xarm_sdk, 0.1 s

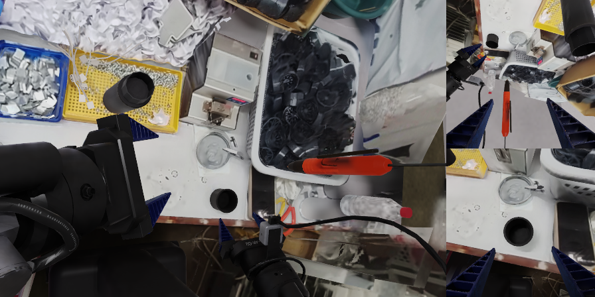R 179 -185 79, 66 5 -75, 8 -100 0, 88. L 303 74 327, 15 -69 -71, 98 21 0, 82. Camera 302 201 803, 5 -43 -90, -2 -90 43
right.set_servo_cartesian([178.8, -185.1, 78.7, 179.7, -41.3, 4.9])
right.set_gripper_position(726)
left.set_servo_cartesian([303.4, 74.0, 326.6, -180.0, 44.9, 101.9])
left.set_gripper_position(674)

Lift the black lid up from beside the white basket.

right.set_servo_cartesian([183.4, -175.6, 75.9, 179.9, -40.2, 5.0])
right.set_gripper_position(695)
left.set_gripper_position(682)
